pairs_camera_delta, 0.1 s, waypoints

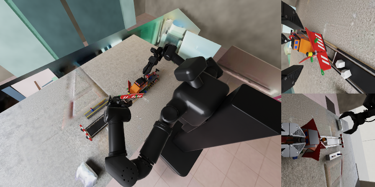R 40 -192 1045, -56 82 4, -70 -51 51, 15. L -121 47 883, 27 -20 94, -93 -31 20, 93. Camera 996, -1 -52 -85

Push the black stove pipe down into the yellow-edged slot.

R: position x=+0 y=+0 z=+0 rotation rx=+0.3 ry=+0.6 rz=-0.2 grip=-15 | L: position x=+0 y=+0 z=+0 rotation rx=+0.0 ry=+0.1 rz=+0.8 grip=-1
